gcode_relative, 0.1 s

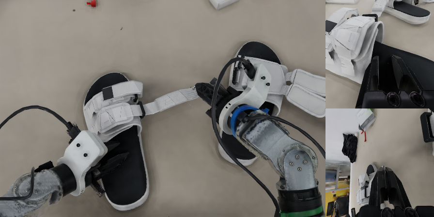R 409 -67 75, 78 43 -45, -16 -55 -82, 2. L 319 85 32, 51 -74 -43, -83 -56 -2, 20. Camera 83 28 661, 45 -4 -89, -8 -100 0

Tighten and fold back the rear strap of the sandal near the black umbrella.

T1 G91 G1 X0.1 Y-0.2 Z-0.6 A0.0 B0.0 C0.0 S0.0
T2 G91 G1 X0.0 Y0.0 Z0.0 A0.0 B0.0 C0.0 S20.6
